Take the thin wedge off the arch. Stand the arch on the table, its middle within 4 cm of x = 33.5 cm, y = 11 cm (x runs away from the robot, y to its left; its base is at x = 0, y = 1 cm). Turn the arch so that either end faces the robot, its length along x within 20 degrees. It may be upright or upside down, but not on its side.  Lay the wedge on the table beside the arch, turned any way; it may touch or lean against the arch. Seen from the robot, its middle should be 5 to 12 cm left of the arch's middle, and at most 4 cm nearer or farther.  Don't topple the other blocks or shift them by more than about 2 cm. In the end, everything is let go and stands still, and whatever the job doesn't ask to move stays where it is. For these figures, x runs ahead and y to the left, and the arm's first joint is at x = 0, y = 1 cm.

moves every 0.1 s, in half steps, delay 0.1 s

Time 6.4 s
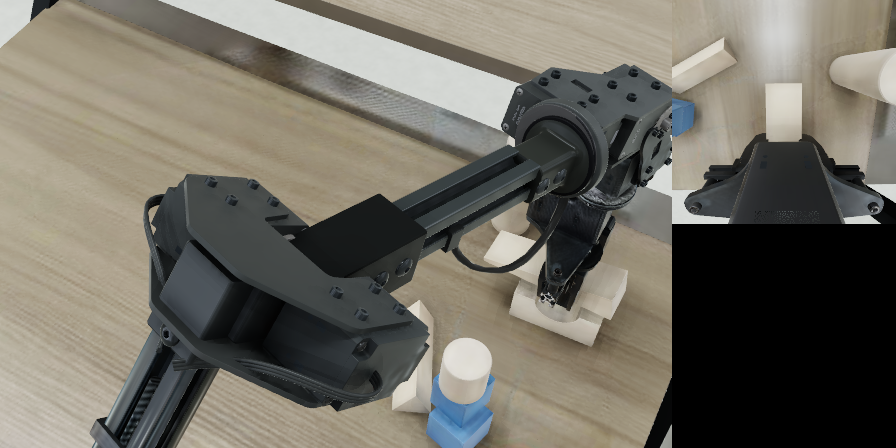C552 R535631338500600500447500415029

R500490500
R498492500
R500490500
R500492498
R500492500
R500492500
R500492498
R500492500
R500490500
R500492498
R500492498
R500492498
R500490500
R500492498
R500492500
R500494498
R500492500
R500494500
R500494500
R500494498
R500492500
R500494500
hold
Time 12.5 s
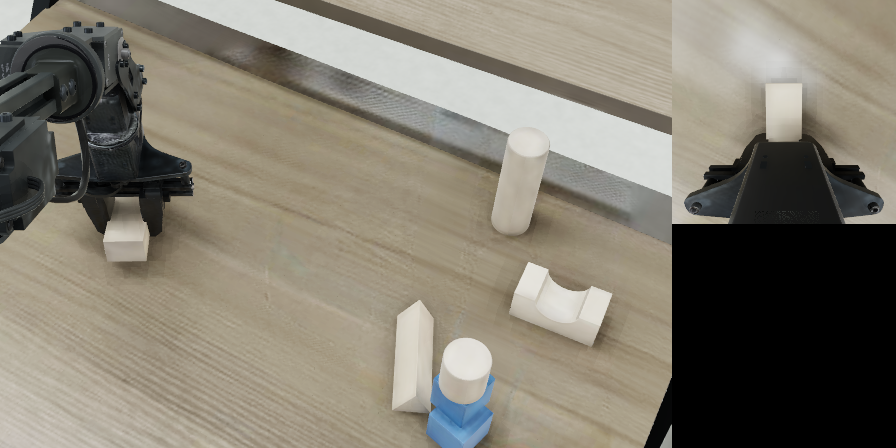C552 R457639357500600501400500498028

R498524498
R498522496
R500514496500502500518
R500510498500502500518
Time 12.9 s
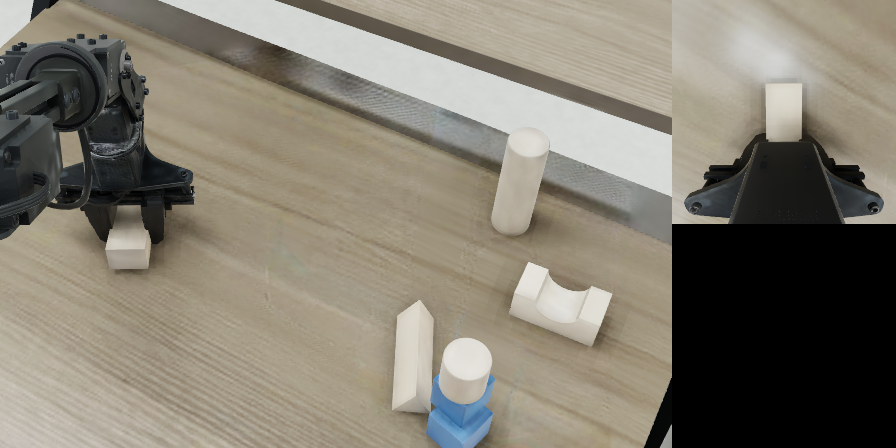C552 R457642357500600501400500498030

R498510498498502500514
R500508498
R500508498
R500510496
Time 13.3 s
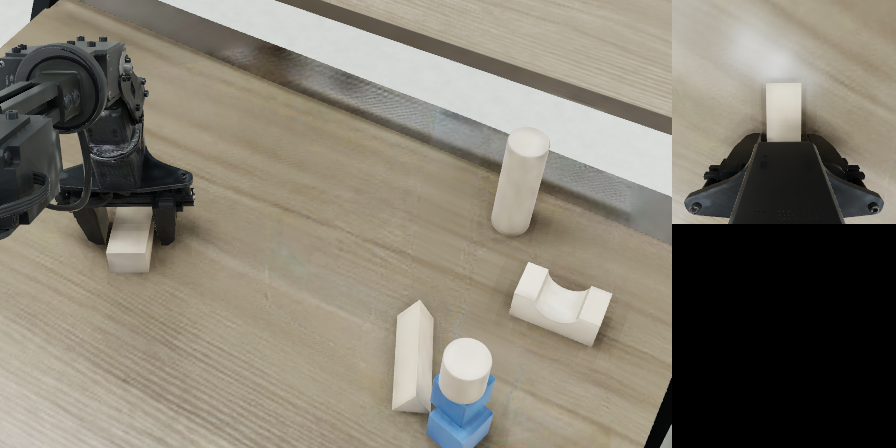C552 R457642357500600501400500499045

R500508498
R500508498
R500508498
R500508498
R500510496
R500510496
R500510498
R500508498
R500508498
R500508498
R500508498
R500510496
R500510496
R500508498
R500508498
R500508498
R500508498
R500508498
R500508498
R500508498
R500506498
R500506498
R500504500
R500504500
R500506498
R500506498
R500482498500500500510
R500458498500500500510
R515426495500486500507
